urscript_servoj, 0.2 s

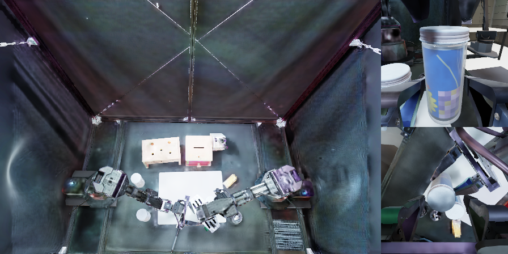R joints 20 15 -17 0 91 164, -149 -54 211, 1 0 -100, 81 59 0, 63. L joints -16 25 35 -1 -57 0, -149 -62 125, -27 -96 -6, -96 27 1, 48. Camera -229 18 1237, 45 -2 -89, 1 -100 2
servoj([0.3509, 0.2539, -0.2960, -0.0084, 1.5919, 2.8686]) # right
rq_move(0) # right
servoj([-0.2800, 0.4394, 0.6078, -0.0260, -0.9962, 0.0029]) # left
rq_move(59) # left

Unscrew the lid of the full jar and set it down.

servoj([0.3501, 0.2494, -0.2968, -0.0098, 1.5944, 2.8685]) # right
servoj([-0.2806, 0.4343, 0.6056, -0.0263, -0.9986, 0.0015]) # left
rq_move(235) # left
